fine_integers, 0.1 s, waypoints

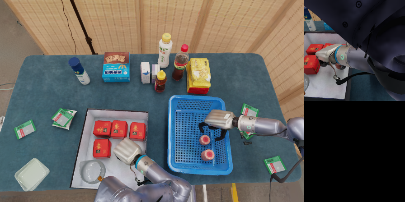R 349 -306 89, -55 31 -78, 66 73 -17, 51, tips -20 86 120, -36 130 136, -34 80 85, -48 80 71, -62 79 58. L 330 33 42, 9 -9 -99, 77 63 1, 39, tips -7 89 121, 8 125 142, 19 78 94, 34 77 79, 51 79 68. Camera 199 -22 831, 41 -7 -91, -12 -99 2
34870,-30585,8912,-9450,-22735,-1076,5148,-2012,8597,12030,-3578,12994,13566,-3446,8021,8527,-4826,8007,7103,-6153,7925,5758,33003,3348,4185,12967,27318,-641,3909,-682,8908,12056,846,12458,14164,1917,7807,9444,3416,7722,7890,5088,7888,6838

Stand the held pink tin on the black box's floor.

34821,-30636,7763,-9192,-22853,-973,5804,-1983,8650,11957,-3576,12886,13555,-3446,8021,8526,-4826,8007,7103,-6153,7925,5757,32963,3285,3072,13033,27302,-598,0,-680,8896,12075,846,12454,14163,1916,7807,9438,3415,7722,7890,5088,7887,6838
